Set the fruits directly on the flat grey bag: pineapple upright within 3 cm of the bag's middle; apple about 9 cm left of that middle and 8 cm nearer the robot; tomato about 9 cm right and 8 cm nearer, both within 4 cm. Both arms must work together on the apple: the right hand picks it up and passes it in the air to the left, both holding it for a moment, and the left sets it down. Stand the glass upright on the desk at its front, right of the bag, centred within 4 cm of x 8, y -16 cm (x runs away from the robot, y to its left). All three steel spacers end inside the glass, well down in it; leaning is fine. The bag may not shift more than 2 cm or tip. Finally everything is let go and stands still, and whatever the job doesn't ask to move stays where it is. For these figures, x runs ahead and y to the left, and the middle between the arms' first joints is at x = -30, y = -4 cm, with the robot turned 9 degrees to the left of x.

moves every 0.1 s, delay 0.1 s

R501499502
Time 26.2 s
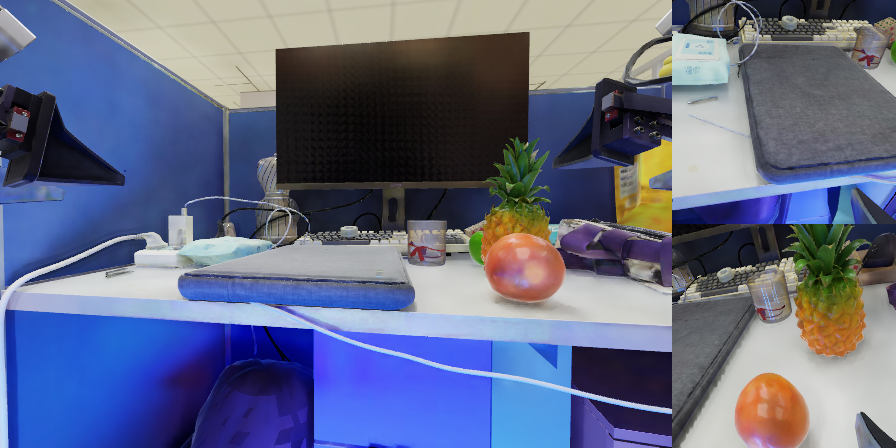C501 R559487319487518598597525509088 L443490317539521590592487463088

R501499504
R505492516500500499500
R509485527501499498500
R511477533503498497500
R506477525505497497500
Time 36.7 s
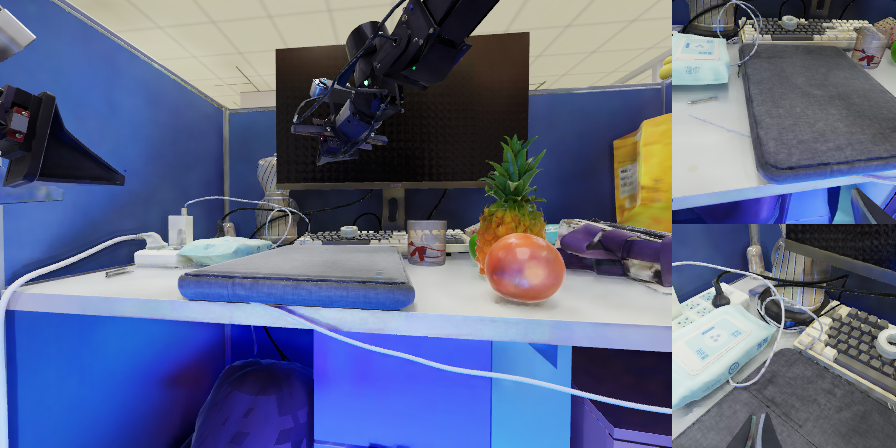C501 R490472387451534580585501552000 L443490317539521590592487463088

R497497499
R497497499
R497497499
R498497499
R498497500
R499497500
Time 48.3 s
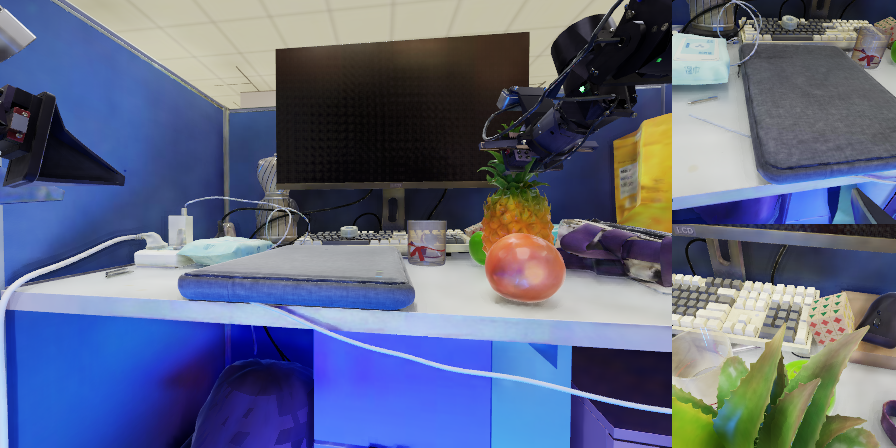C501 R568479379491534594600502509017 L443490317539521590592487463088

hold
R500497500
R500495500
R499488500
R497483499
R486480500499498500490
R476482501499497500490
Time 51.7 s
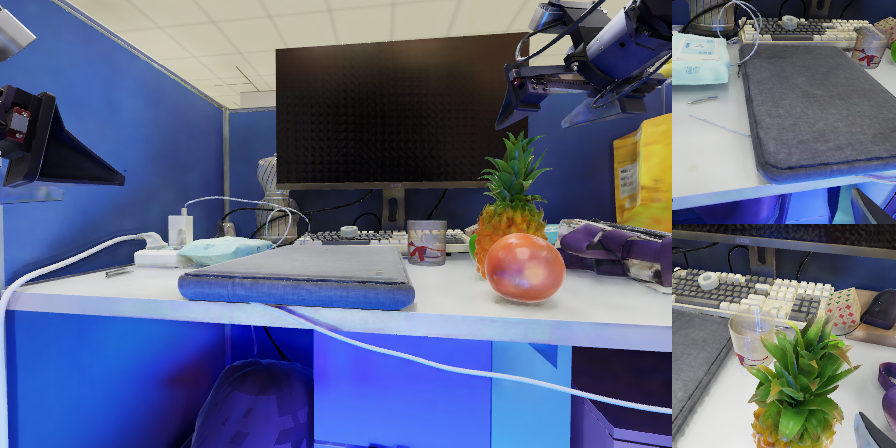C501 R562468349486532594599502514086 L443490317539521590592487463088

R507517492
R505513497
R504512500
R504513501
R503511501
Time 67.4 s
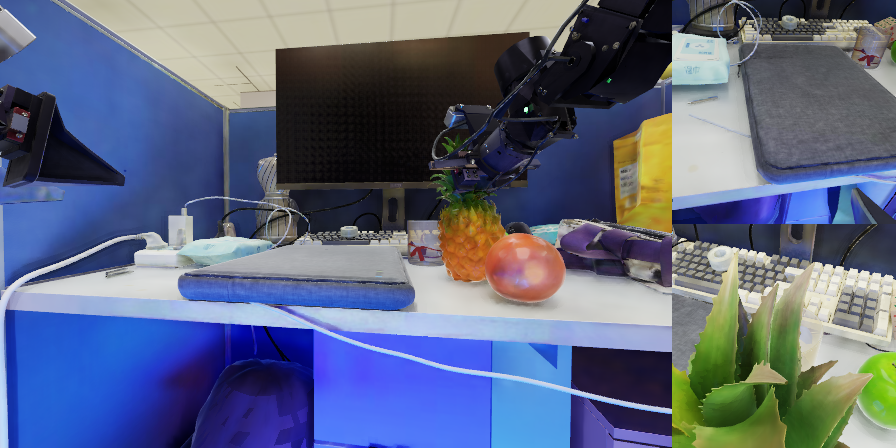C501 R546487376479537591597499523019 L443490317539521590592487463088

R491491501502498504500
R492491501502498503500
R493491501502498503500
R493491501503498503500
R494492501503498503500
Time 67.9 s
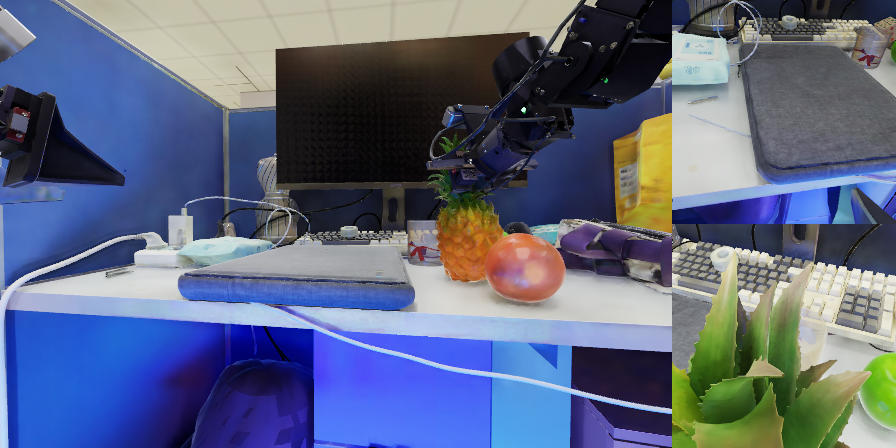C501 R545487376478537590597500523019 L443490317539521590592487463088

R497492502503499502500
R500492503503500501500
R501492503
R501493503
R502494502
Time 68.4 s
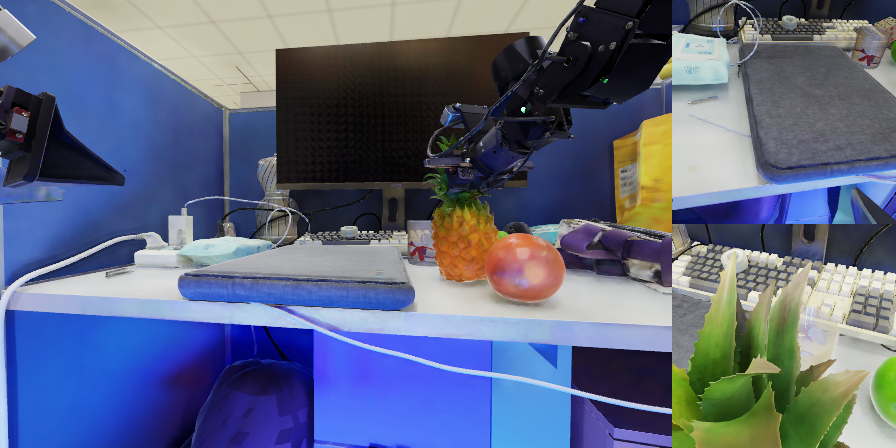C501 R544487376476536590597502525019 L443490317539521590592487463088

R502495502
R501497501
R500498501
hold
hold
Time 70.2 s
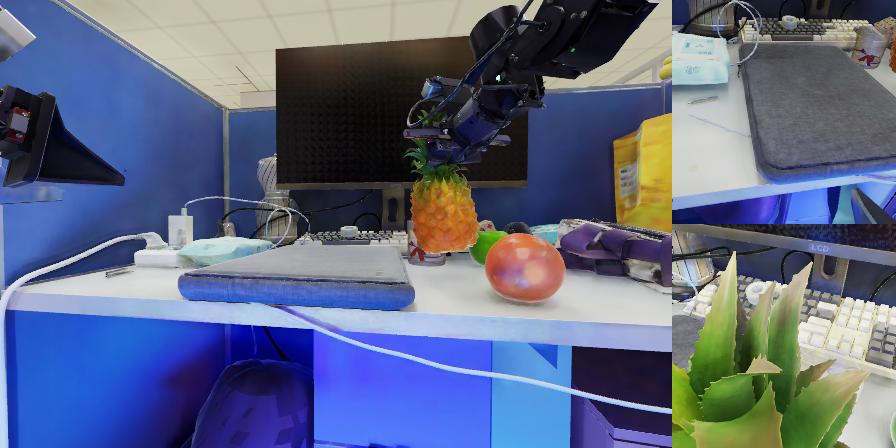C501 R535475379471533590596503529019 L443490317539521590592487463088

R478504503498497501500
R478505503499498501500
R478503503499498502500
R478502504499498502500
R478500504500497502500
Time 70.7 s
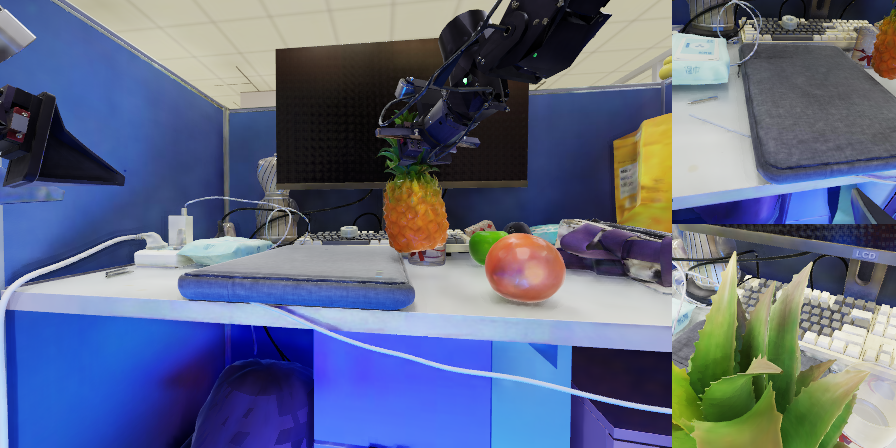C501 R524475380466533588594505534019 L443490317539521590592487463088

R478501504500497501500
R478502504500497501500
R477501504500498502500
R477501504500498502500
R477501504500498502500
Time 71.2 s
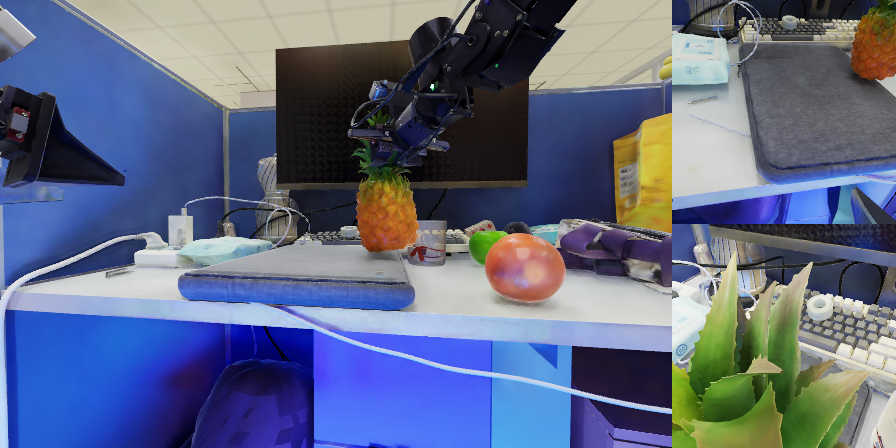C501 R513476382461531587592507539019 L443490317539521590592487463088

R478501504500497502500
R478501503500497502500
R478500503500497502500
R477500504500497501500
R477501504499498501500
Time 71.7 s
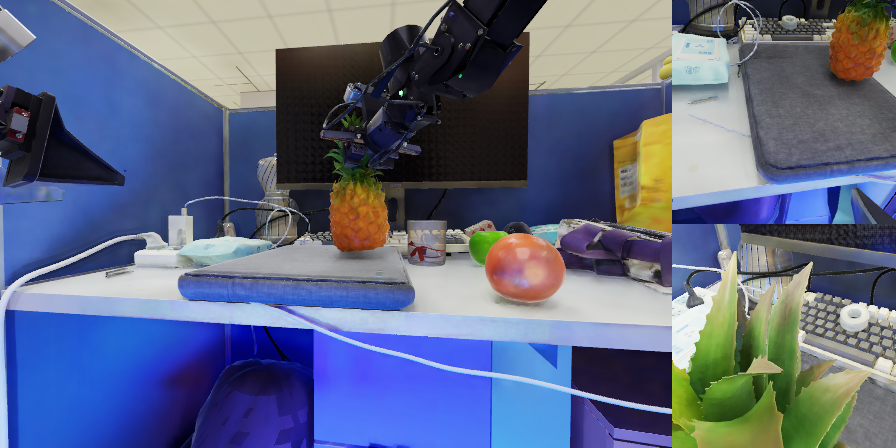C501 R502476384456530585590508544019 L443490317539521590592487463088

R487502502
R489504501499499501500
R489504502499499501500
R487503502
R490501501499498501500
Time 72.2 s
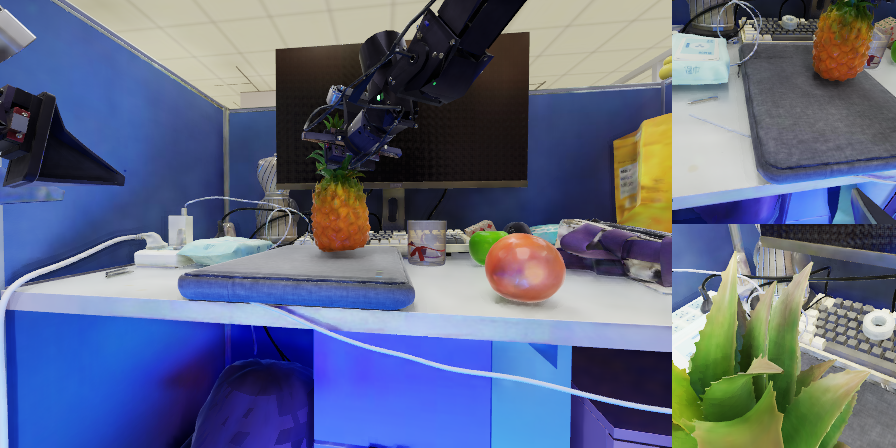C501 R494476385454529584588510546019 L443490317539521590592487463088

R493501501
R494503501
R492504500
R491504500499499500500
R492503500
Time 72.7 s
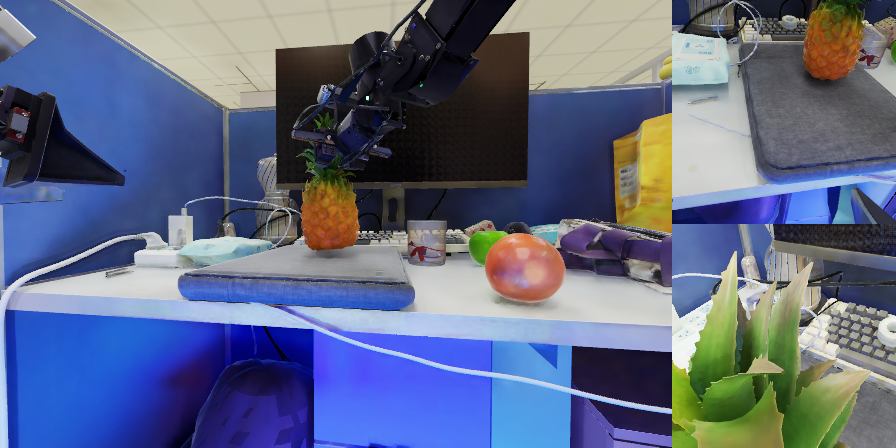C501 R490475386452528583587510547019 L443490317539521590592487463088

R495502501499499500500
R498502500
R500503500
R500504500
R500503500
R500503500
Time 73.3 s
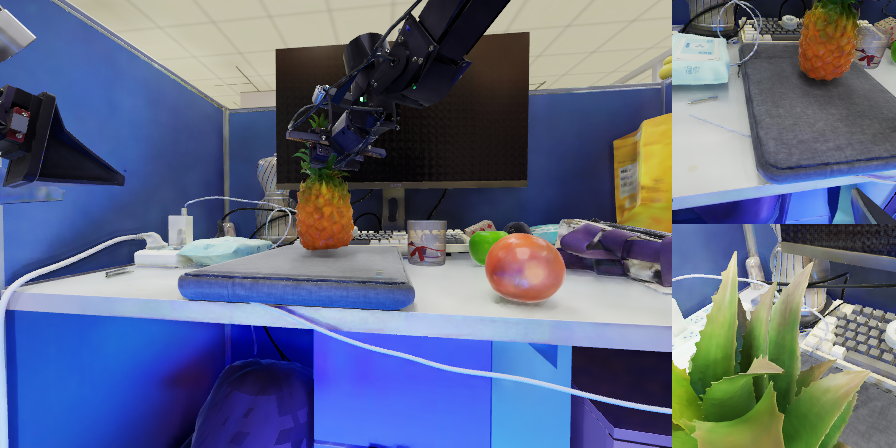C501 R489476386451528582587510548019 L443490317539521590592487463088

R500502500
hold
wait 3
R500503500
R500506500
R499508499
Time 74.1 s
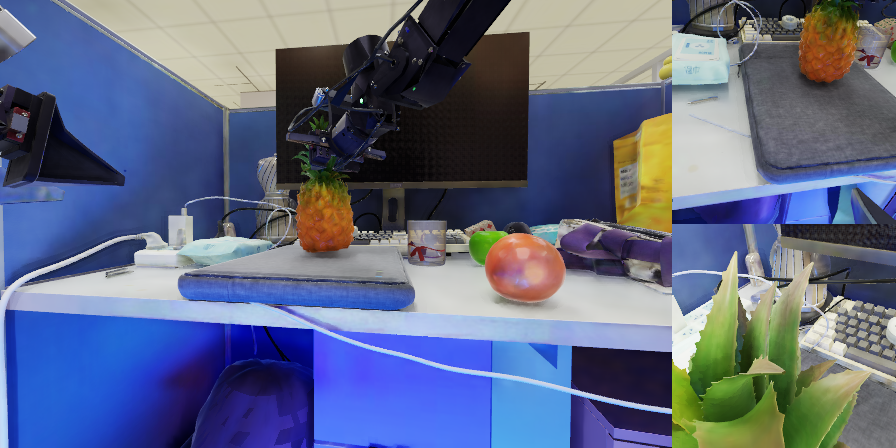C501 R489477386451529582587511548019 L443490317539521590592487463088

R499508499
R499508499
R499505499
R499505499
R499506499
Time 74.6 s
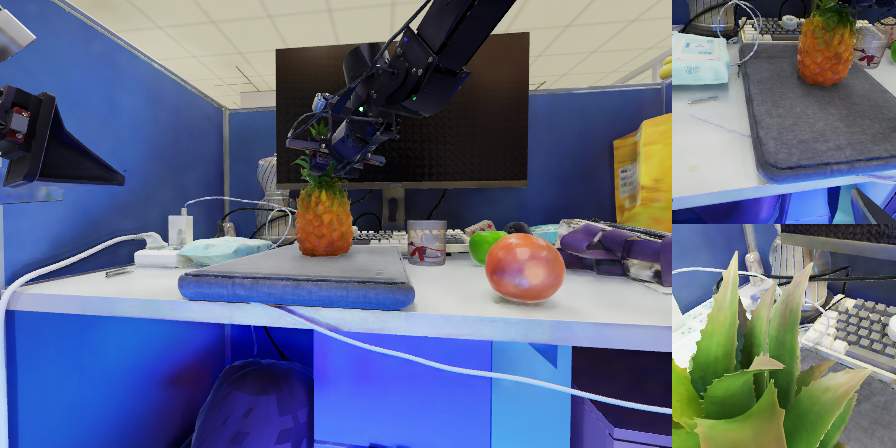C501 R488478386451528582587511548019 L443490317539521590592487463088

R499505498
R499505498
R499506498
R500505498
R500505498
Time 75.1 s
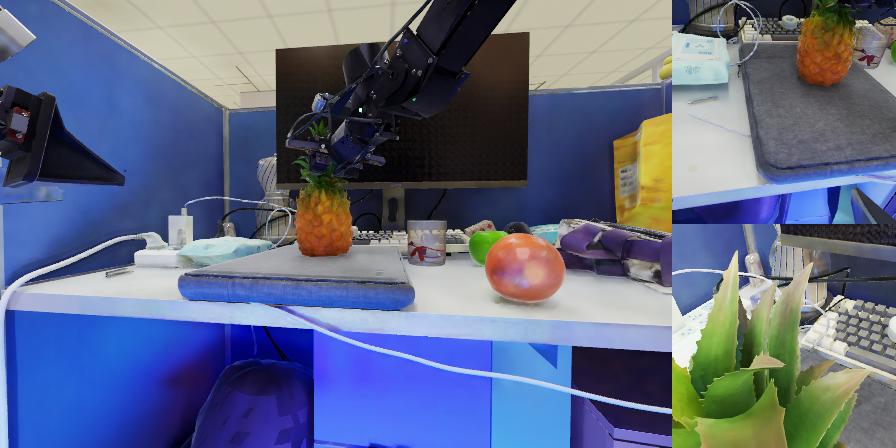C501 R488478386451528583587511548019 L443490317539521590592487463088

R499505499
R500505499
R500504499
R500504499
R500504499
R500504499
R500504499
R500504499
R499503499
R499503499
R500503499
R500503499
R500502499
R500502499
R500502499
R499502499
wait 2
R500501500500500500540
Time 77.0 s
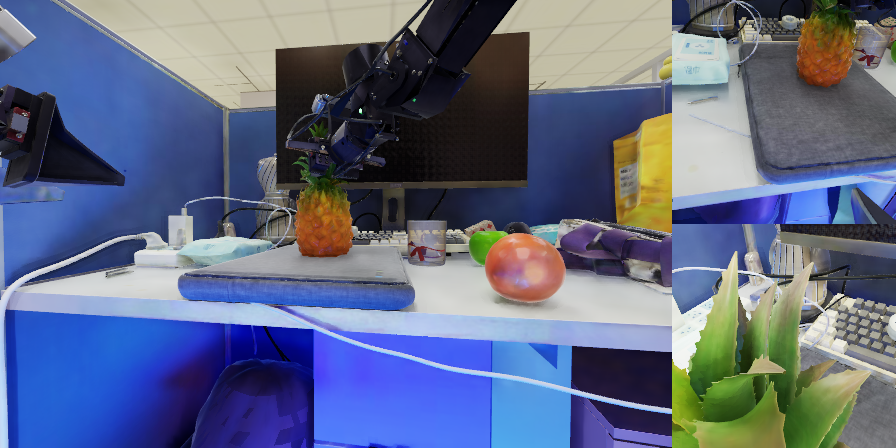C501 R488479386451528583587511548019 L443490317539521590592487463088

R500501500500500500540
R501493503503501502540
R506491506503503501536
R508492507503503501523
R503489504503501502509
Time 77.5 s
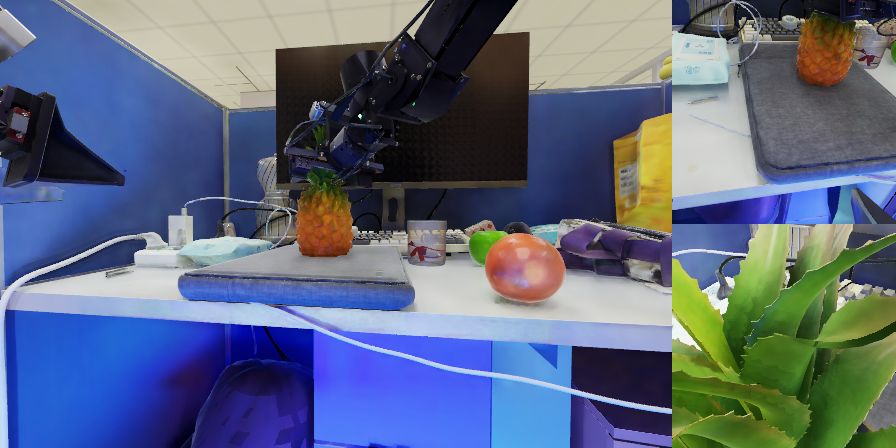C501 R488482385451532581587511548082 L443490317539521590592487463088

R498489501503500502500
R497491501503500502500
R502489493
R508488485
R514486476
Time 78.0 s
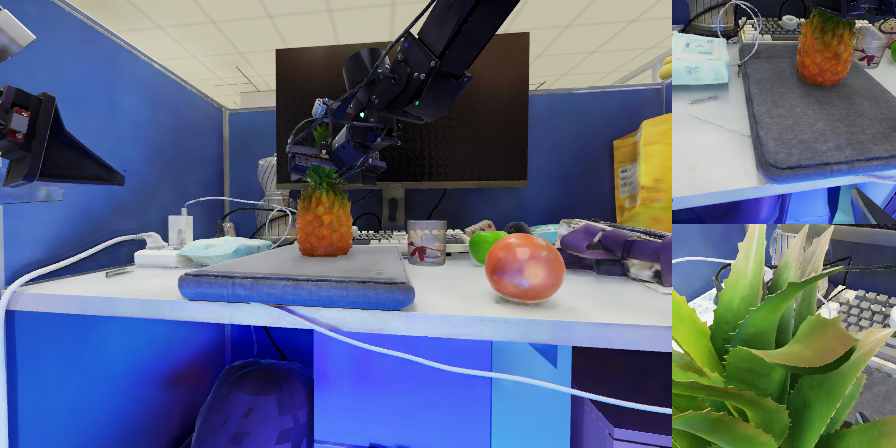C501 R489481384451530582587511548086 L443490317539521590592487463088

R517483472
R515486476
R517490482
R520495485
R529499492
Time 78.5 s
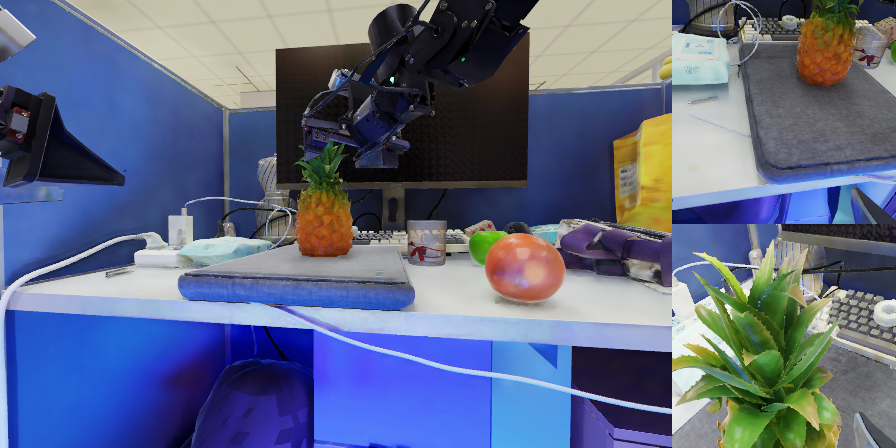C501 R497475373451528582587511548086 L443490317539521590592487463088

R535502497
R532504499
R531504502499500500500
R531506505
R535509507498501500500
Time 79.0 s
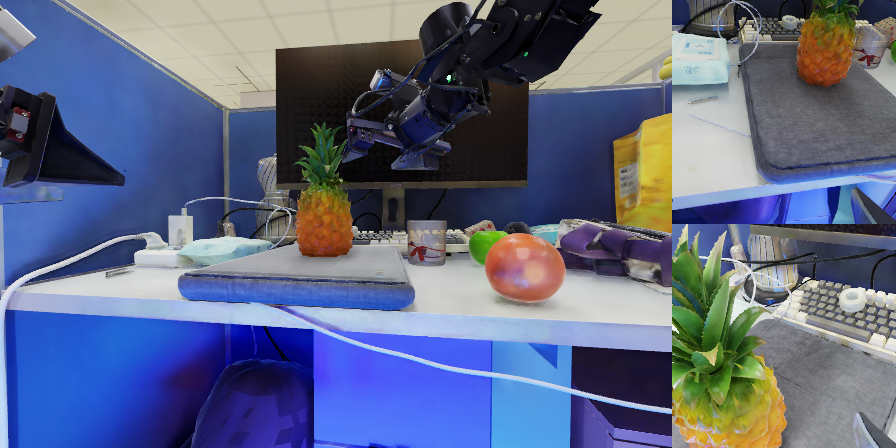C501 R512476372452529583588512546086 L443490317539521590592487463088

R525508504
R524507504496503500500
R528509507493507501500
R536513509491510501500
R525510506493507501500
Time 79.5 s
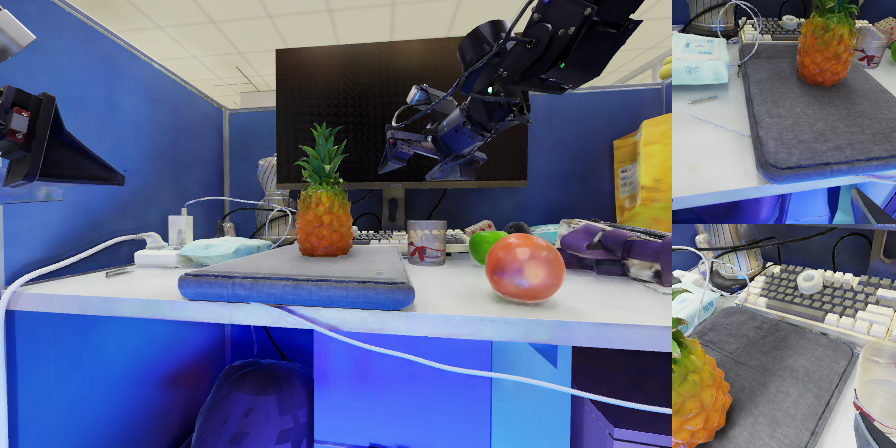C501 R527480376458534584591515539086 L443490317539521590592487463088

R524511506492508501500
R528514508491510502500
R532516509490511502500
R533518509489512503500
R533517510488513503500
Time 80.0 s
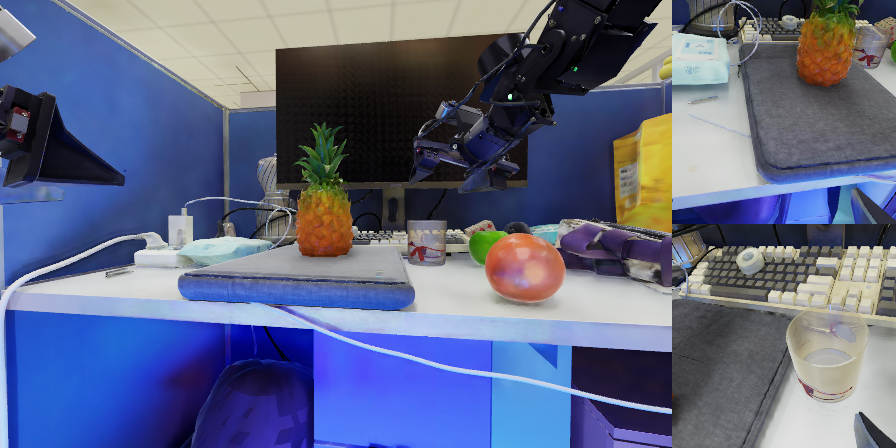C501 R541485380470543585595522522086 L443490317539521590592487463088

R527514508490511502500
R528515507490513503500
R532517508489515504500
R524514505491511503500
R524513505490513503500
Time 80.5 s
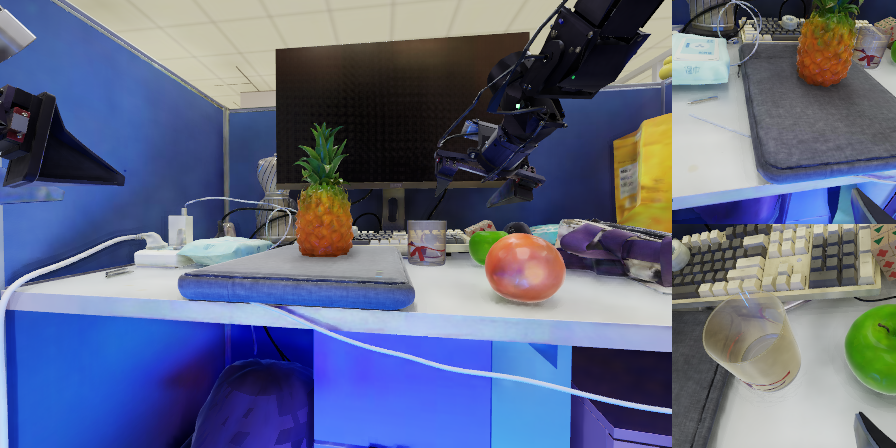C501 R554491384485554582596528499086 L443490317539521590592487463088

R525514507489515505500
R530516507488519505500
R530517505487520505500
R518512502491513504500
R516511501493511504500
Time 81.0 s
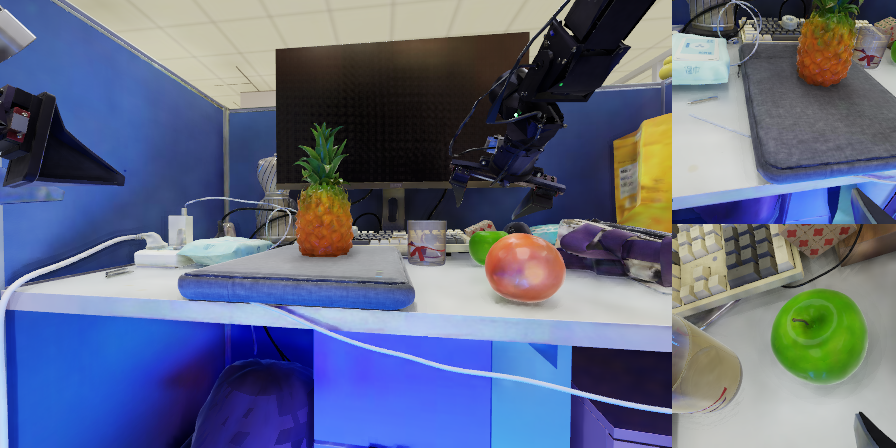C501 R565495388500566575590532472086 L443490317539521590592487463088

R516511503493511504500
R517511503493512503500
R513509500494509502500
R510508500496505501500
R508507502
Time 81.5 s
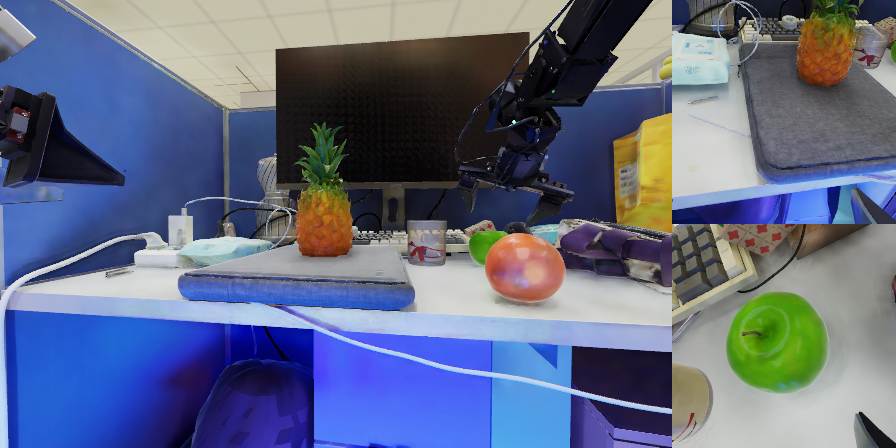C501 R571498390507571570584534457086 L443490317539521590592487463088

R508508502
R507507502
R506506503
R506504504
R505504503
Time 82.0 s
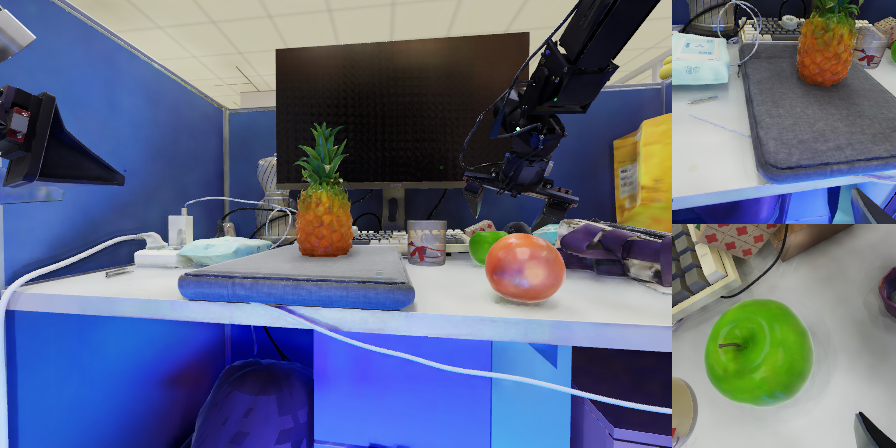C501 R574501391508572569583534455086 L443490317539521590592487463088

R503503501
R501502501
hold
hold
hold
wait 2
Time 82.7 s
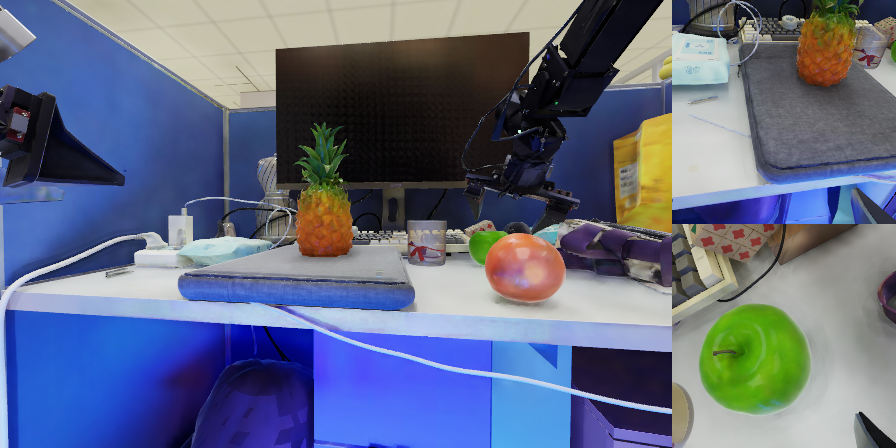C501 R575501392508572569583534455086 L443490317539521590592487463088

hold
hold
R499505508
R498510518
R500515520
R501515516
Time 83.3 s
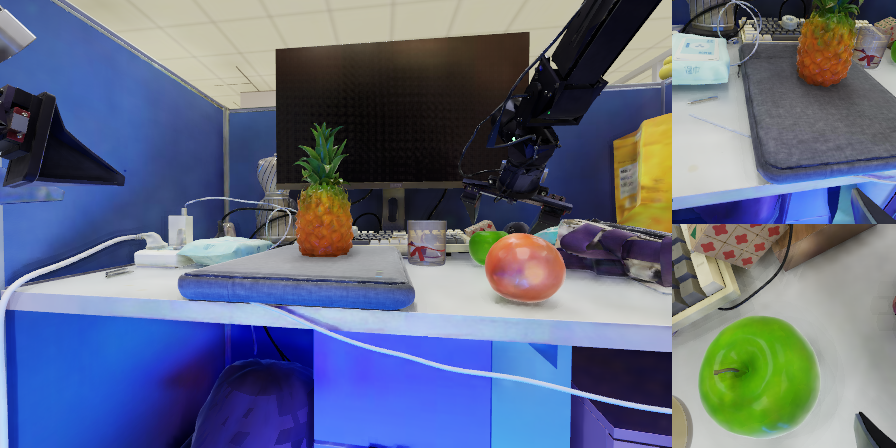C501 R575504396508573568583533455086 L443490317539521590592487463088

R501512513
R501508512
R501506510
R501504508
R501504507
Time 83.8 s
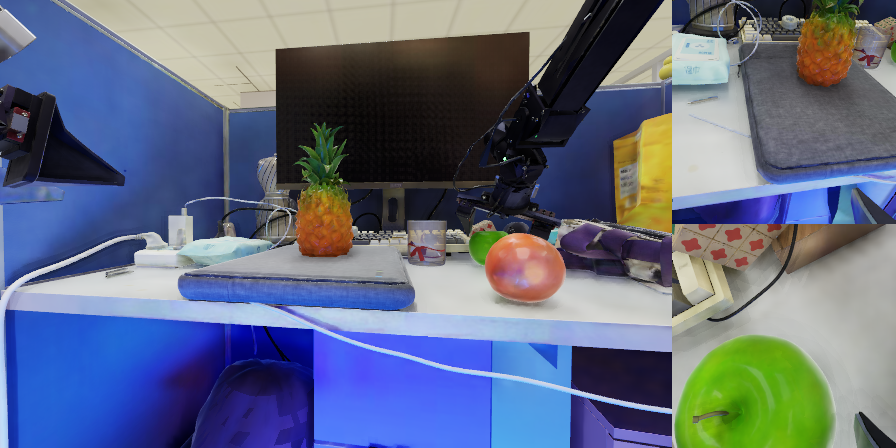C501 R575510402508573568583533455086 L443490317539521590592487463088

R501504506
R501504506
R500503506
R500501505
R500500503
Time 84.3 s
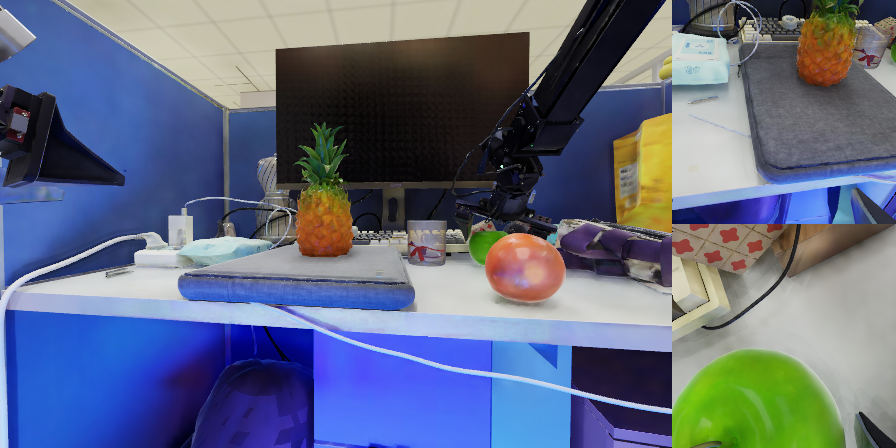C501 R576512404508573568583533455086 L443490317539521590592487463088

hold
hold
hold
R500499501501500500475
R500499500501500500475
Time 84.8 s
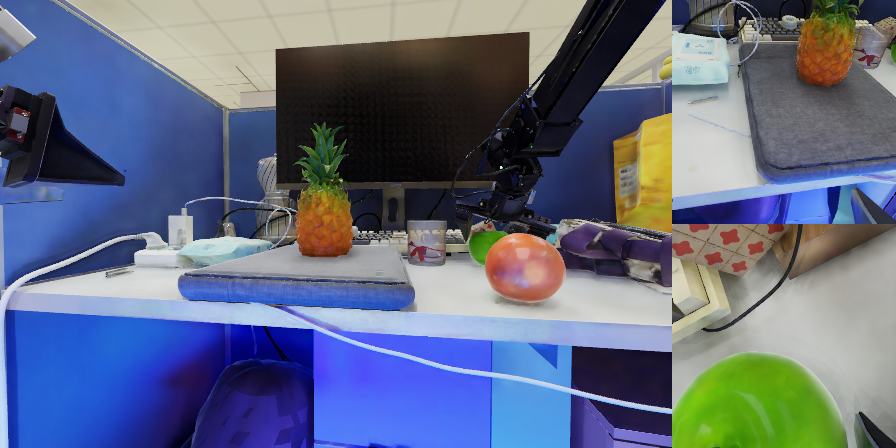C501 R576512405508573568583533455083 L443490317539521590592487463088

R500500500500500500483
R500500500500500500484
R500499500500500500485
R500499500500500500485
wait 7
R500499500 L501500501500501501500
R500489499 L510498505500507507500
R499479498 L518495509500513512500
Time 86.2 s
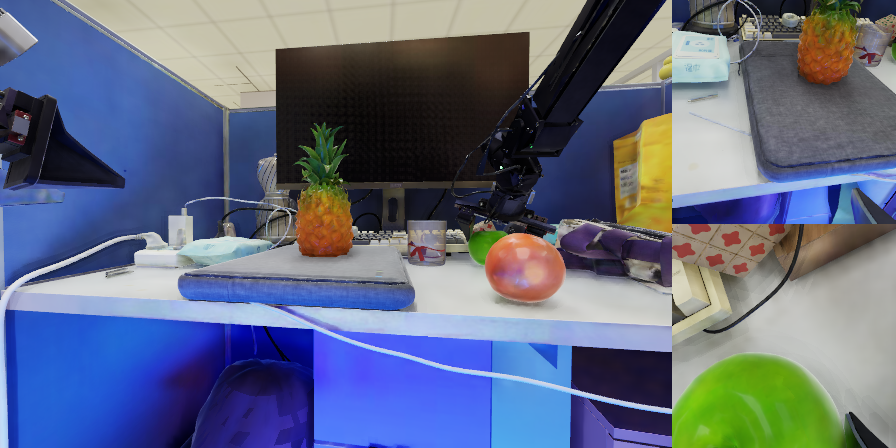C501 R576512405508573568583533455077 L443491317540523589592488462088

R492472491 L523490512502515513500
R486470485 L524490512503515512500
R478478478 L523491512503515512500
R475485474 L523492511503516511500
R482491479 L518494508503513509500
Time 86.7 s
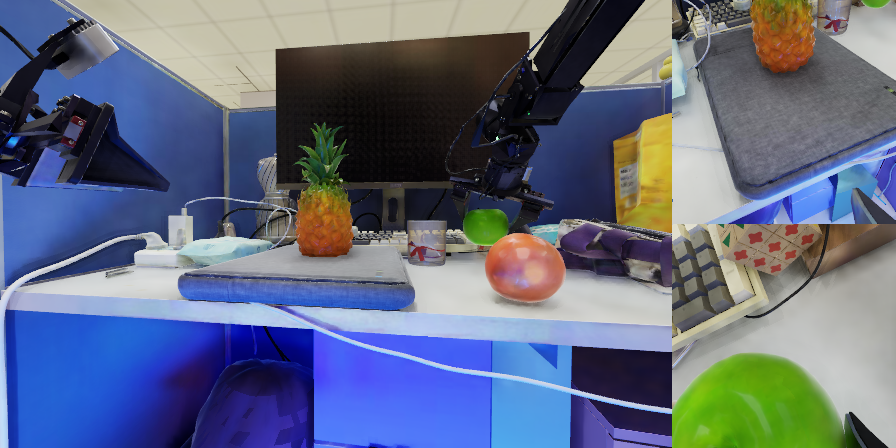C501 R569501399507573568584533456077 L452489323553533578582504443088

R482492479500498500490 L518494507503513508500
R479492476501495499490 L520494509503515509500
R482493482501496499490 L516496507502513507500
R479491484502493500490 L516497506502513507500
R477493480502490500490 L518497507502516508500
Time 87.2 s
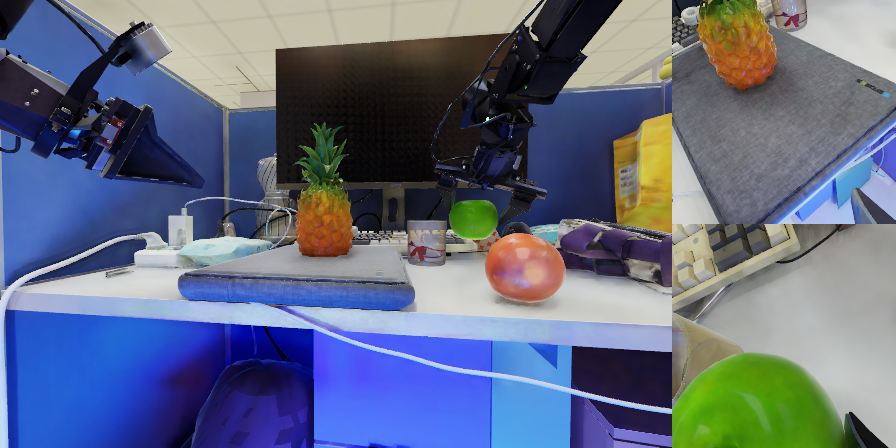C501 R559498389503573568586533461077 L460487327563538568568516428088

R482494484502491500490 L514497505502512506500
R477494485502490501490 L514498504502514505500
R474495481502488500490 L517497506502516506500
R477495484501490500490 L514497504502514505500
R476494485502488501490 L514497504503515504500
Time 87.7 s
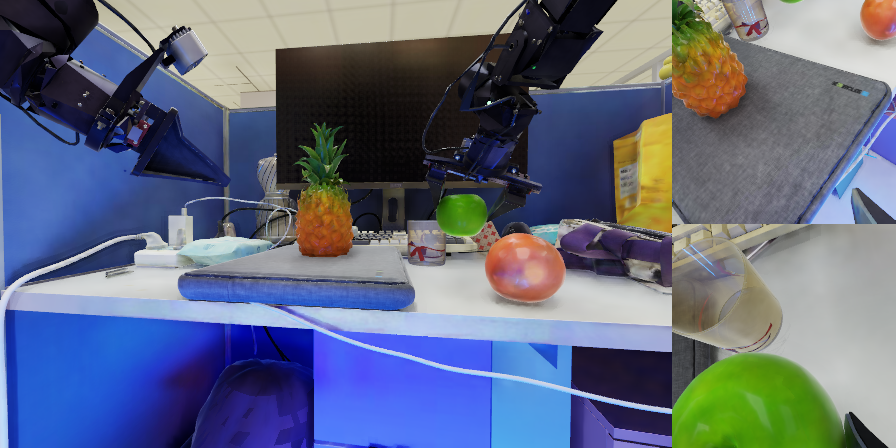C501 R549496380492572569591534475077 L467485331572542555549524416088

R474495481502487501490 L516497505503518504500
R479497485501490501490 L512497503502514503500
R476496485502489501490 L512498502503515503500
R473496481502486500490 L515497503504518502500
R478496486502488500490 L511498501503515501500
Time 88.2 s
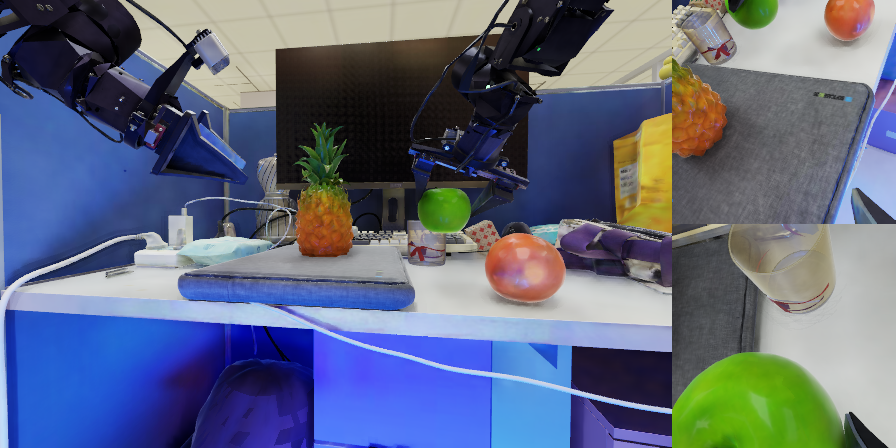C501 R539494372479571567593535492077 L473483335580544539527531409088

R477496486502488501490 L511497501503516500500
R474497482502486501490 L514496503504519500500
R468496478502482501490 L517495504505521498500
R468495479502481501490 L517495503506522497500
R468495478502480501490 L516495502505519496500
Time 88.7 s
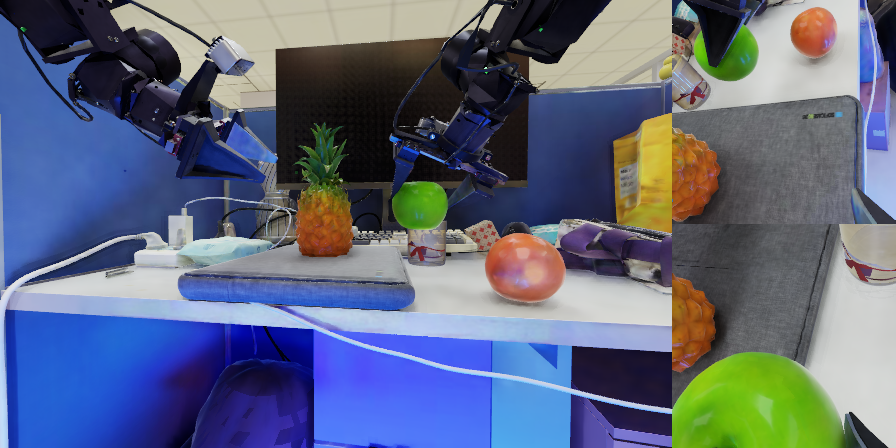C501 R527492363463569562592536515077 L479482339588542520502538408088

R467496476501478501490 L514494501504516496500
R468496476501477501490 L509496498502510497500
R470497476501477501490 L504498496500505498500
R472495478502476501490 L502498495499503498500
R474494480502476501490 L501498496
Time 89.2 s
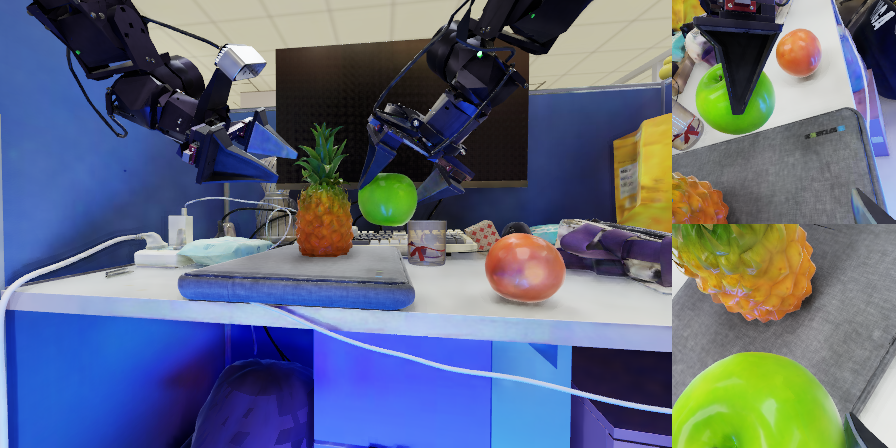C501 R513490353443567548581537545077 L483481341592539508489544411088

R475495481501482501490 L501498496
R478498482500488501490 L501498496
R481499485500491501490 L501499497
R486498489500493501490
R488498490500495500490
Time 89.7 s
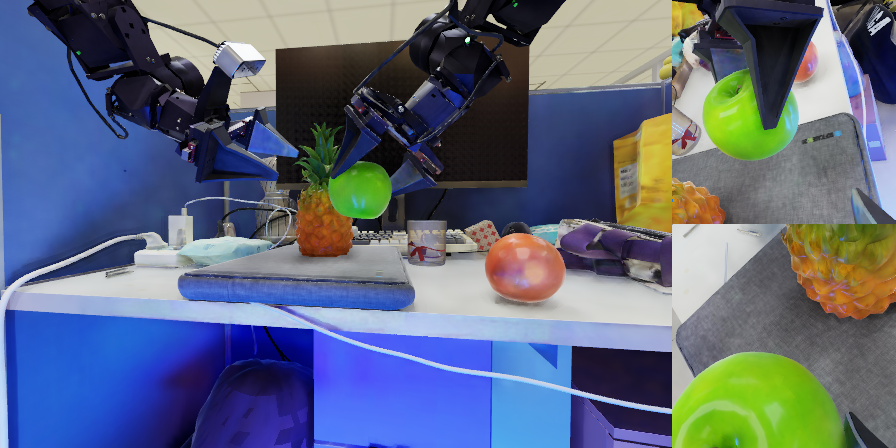C501 R504488347433566535569536563077 L483480340592538507488544411088

R490499491499496500490
R491499493499496500490
R492499494500497501490
R492500493500497501490
R492500493499496501490
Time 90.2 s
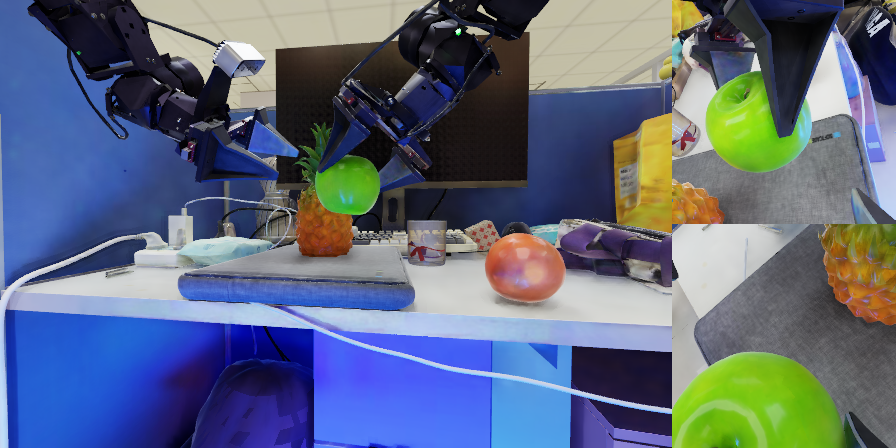C501 R500487344432566532566536566077 L483480340592538506488543411088

R494500495
R496500496
R497501497
R497501498
R497501498
R497502497
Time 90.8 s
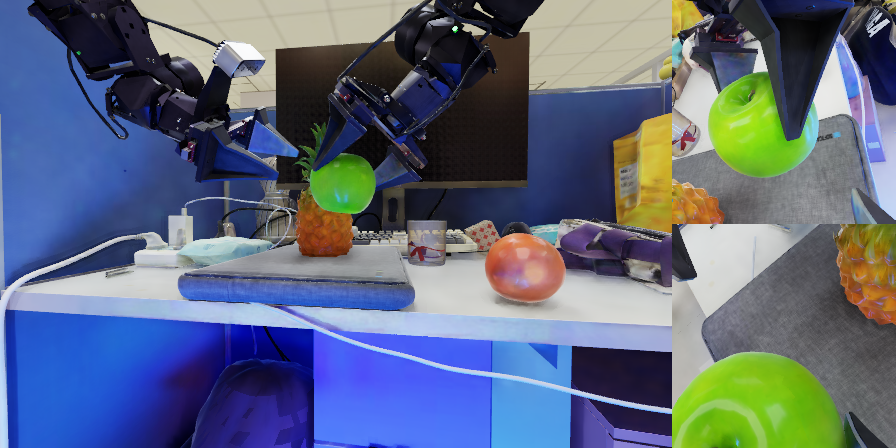C501 R498486343431565531564536567077 L483480340592538506488543411088

R498501498
hold
hold
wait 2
L510502500499500501500
L521505501
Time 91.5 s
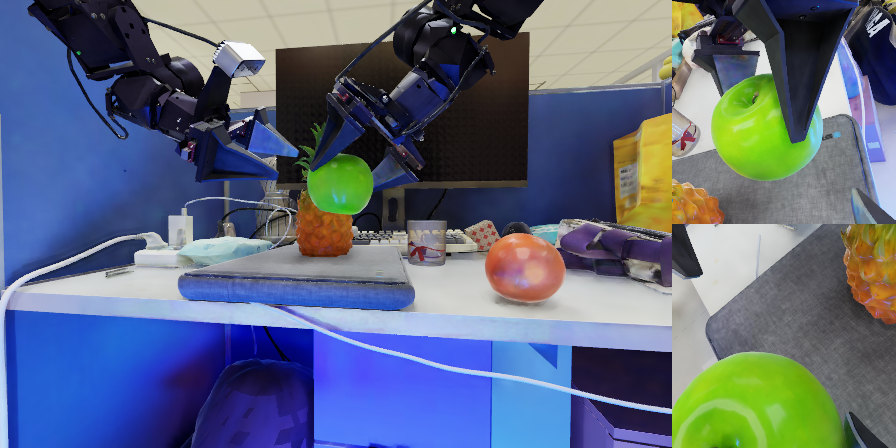C501 R498487342430565530564537568077 L484480340592538506488543411088

L525508503
L521508506
L517507506501497501500
L513507505501497501500
L511506505
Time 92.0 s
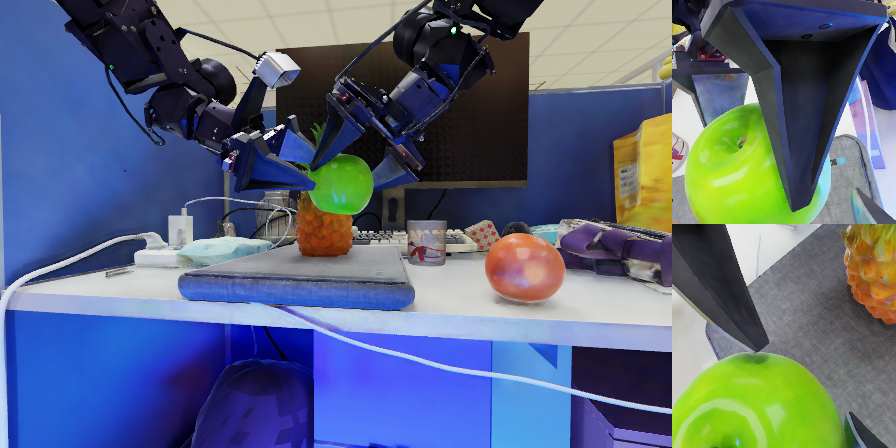C501 R498487342430565530564537568077 L494483340592538504487543411088

L508505504
L507504504
L506504504
L506504504
L507503504
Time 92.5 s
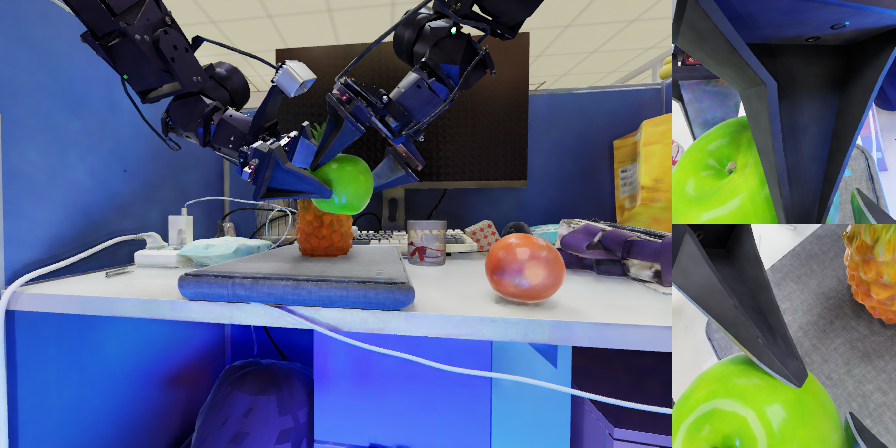C501 R498487342430565530564537568077 L498486340592538505487542410088

L505502504
L502501504
L500500504
L500500504
L500500504
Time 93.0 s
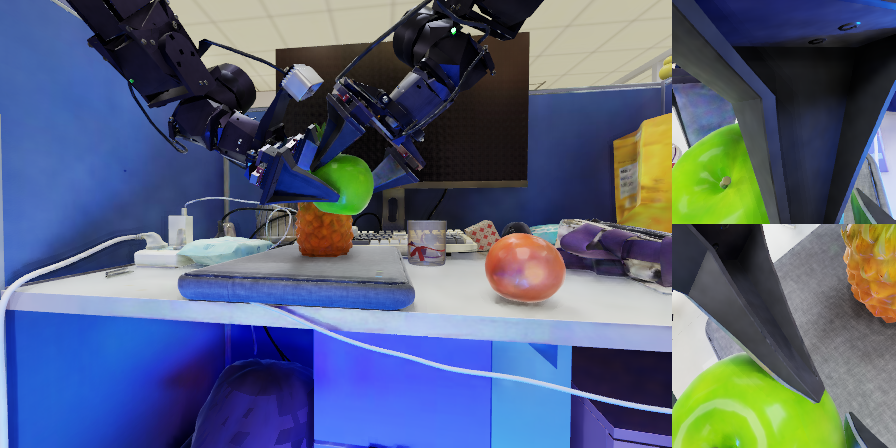C501 R498487342430566529564537568077 L500486340592538505487542410088

L500500503
hold
hold
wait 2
L502501500
L505503501
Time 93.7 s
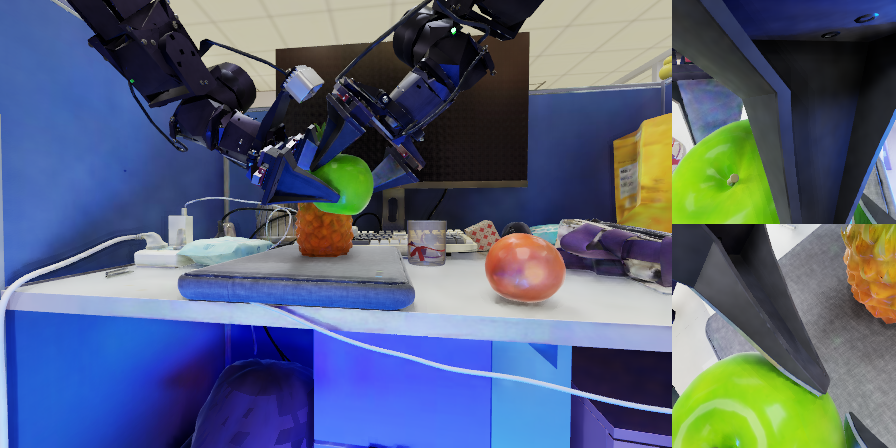C501 R498487342430565529564537568077 L500486341592539507488543410088

L505503501
L502502501
hold
hold
hold
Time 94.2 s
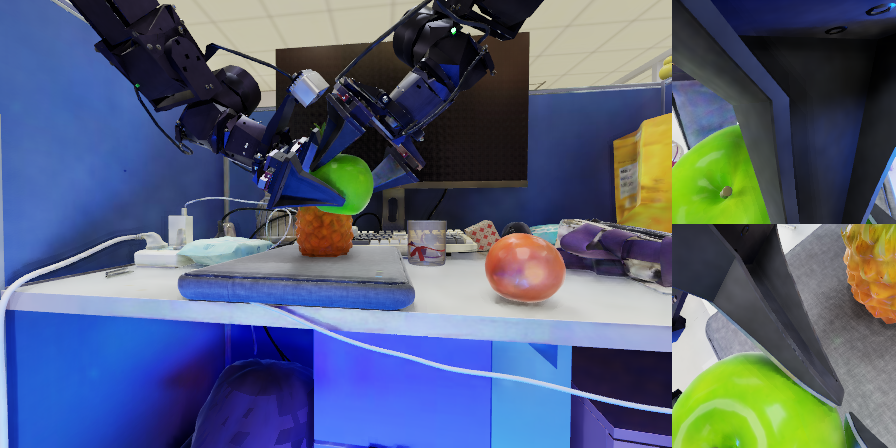C501 R498487342430565530564537568077 L501487341592539506488543410088

L500500500500500499474
L500500500500500499474
L500500500500500500481
L500500499500500500482
L500500500500500500482
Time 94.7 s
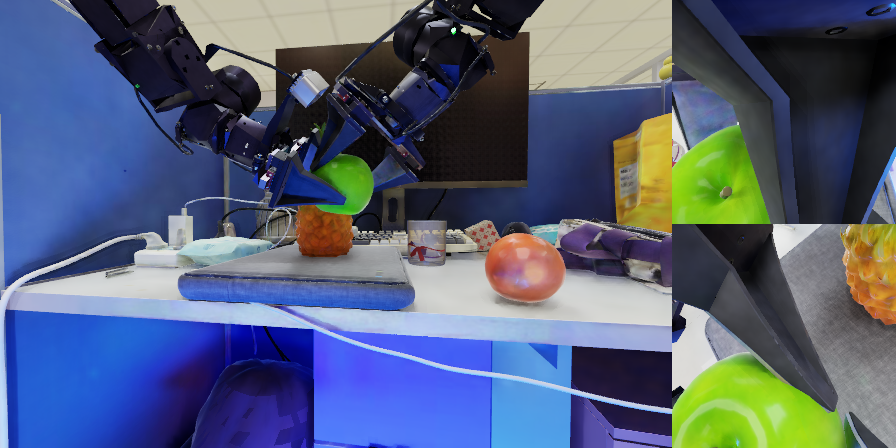C501 R498487342430565530564537568077 L501487341592539507488543411080

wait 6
R500500500500500500514
R500500500500500500511
R500500500500500500508
hold
R508495498
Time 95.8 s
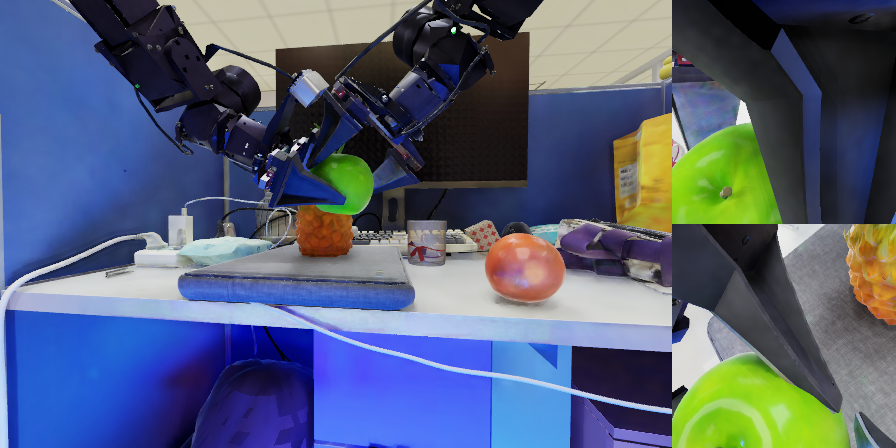C501 R498486342430565529563537568086 L501487341592539507488543411080

R514489495
R522482490
R527480488
R532488484500501498500 L490500504
R536497483501502498500 L480500509
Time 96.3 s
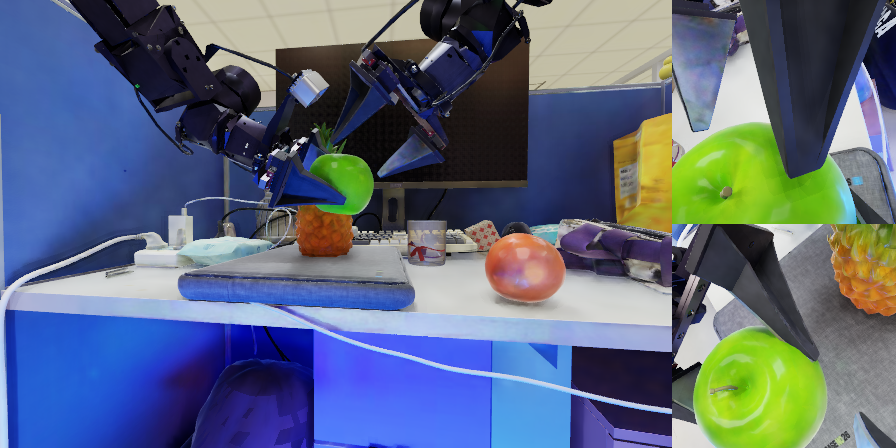C501 R506479339430565531564537567086 L501487341592539507488543410080

R531502485 L478500509
R530504487502504497500 L478502510499502499490
R532507486504507496500 L476504513498502499490
R536509486505510494500 L472505515498502499490
R527507492505508495500 L480503510
